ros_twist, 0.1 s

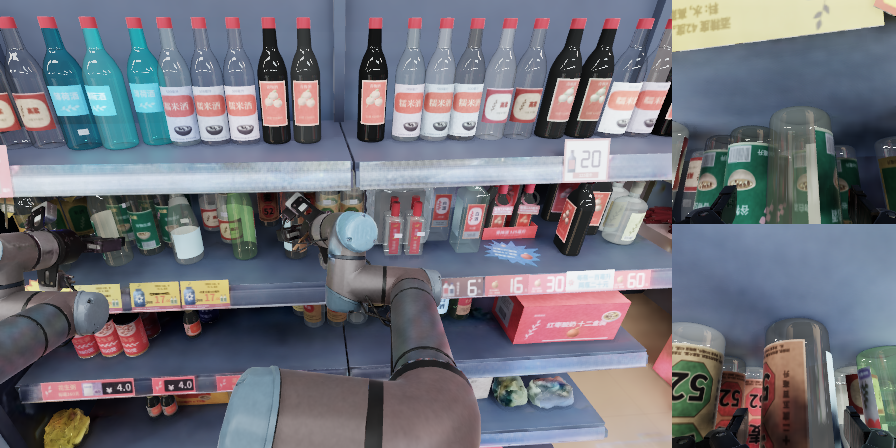R 488 -160 84, 86 33 -39, -35 94 0, 78. L 512 307 85, 87 -28 -40, 31 95 0, 87. Camera -360 -105 538, 87 -17 -46, -19 -98 0

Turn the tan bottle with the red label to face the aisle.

right_twist: {linear: {x: 0.006, y: 0.005, z: 0.001}, angular: {x: 0.00, y: 0.00, z: 0.00}}
right_gripper: {position: 0.077}
left_twist: {linear: {x: 0.044, y: -0.022, z: 0.003}, angular: {x: -0.01, y: -0.03, z: -0.08}}
left_gripper: {position: 0.087}
